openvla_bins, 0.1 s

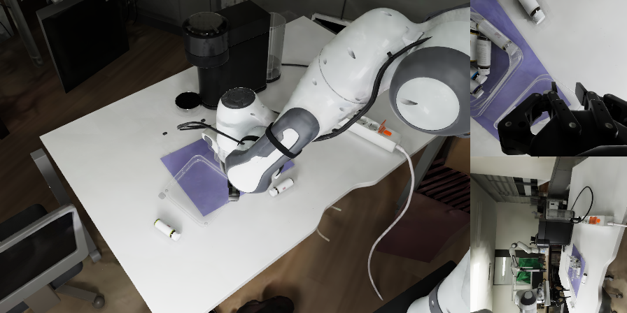R -2 93 1076, -2 61 79, -3 79 -62, 37. Camera 959, 0 -65 -76

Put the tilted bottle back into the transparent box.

135 125 130 130 124 123 108
